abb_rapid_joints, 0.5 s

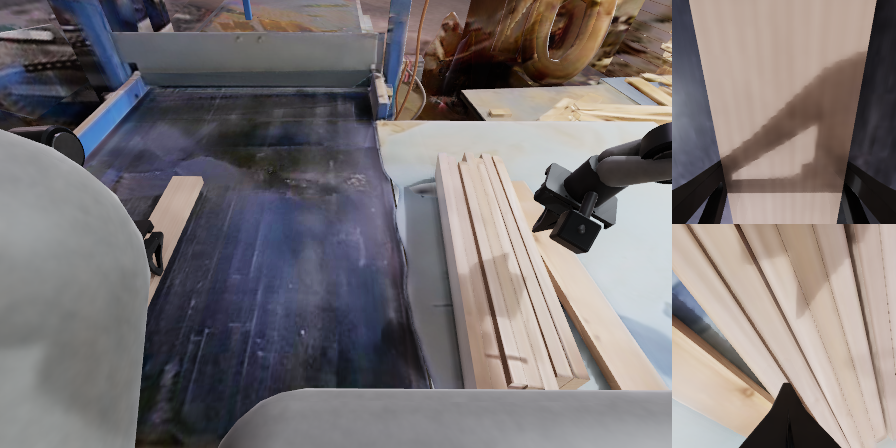R joints -73 75 -77 -99 -27 -38 -42, 445 -272 115, 18 20 -96, 49 83 26, 0. L joints -46 68 -48 -83 -97 -72 -1, 418 409 25, -2 -6 -100, 0 100 -6, 67. Torso joints 709. Base. Camera 64 60 505, 70 0 -71, 0 -100 0
T_ROB_R: MoveAbsJ [-72.6,74.5,-77.2,-98.6,-27.1,-38.2,-41.9], vmax, fine, tool0;
T_ROB_R: g_MoveTo 0.0;
T_ROB_L: MoveAbsJ [-45.6,68.5,-48.1,-83.1,-96.6,-71.5,-0.5], vmax, fine, tool0;
T_ROB_L: g_MoveTo 67.1;
Set_torso [708.8];
Set_base [0.0,0.0,0.0];

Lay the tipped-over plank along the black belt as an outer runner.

T_ROB_L: MoveAbsJ [-43.8,67.4,-47.6,-81.6,-98.8,-70.1,0.6], vmax, fine, tool0;
T_ROB_L: g_MoveTo 26.5;
